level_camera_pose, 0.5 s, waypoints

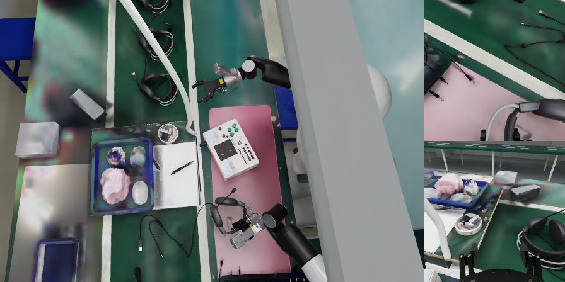R -65 1312 683, -91 25 -31, -33 -1 95, 69. L 111 1421 78, -48 85 -20, -56 -13 82, 45. Camera 1499, 0 94 33, 100 0 0
R484828421409525469467499595069 L528855270452585480444487582045

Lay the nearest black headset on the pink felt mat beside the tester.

L536861274453586481444487582000
